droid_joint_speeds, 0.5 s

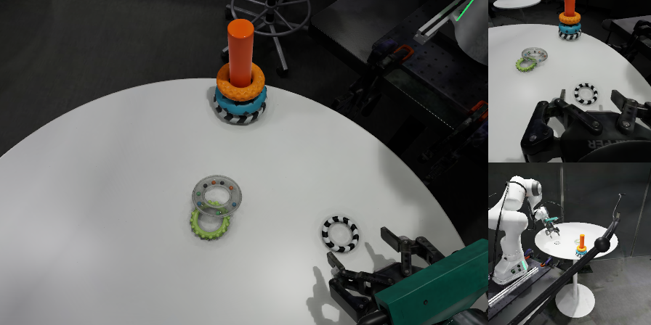R joints 22 49 4 -93 -39 96 -24, 521 85 59, -24 -77 -59, -95 30 -1, 88. Camera 729 62 573, -30 -32 -90, -75 66 1

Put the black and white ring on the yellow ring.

[0.04, 0.00, -0.05, 0.00, 0.03, 0.02, -0.02, 0.00]
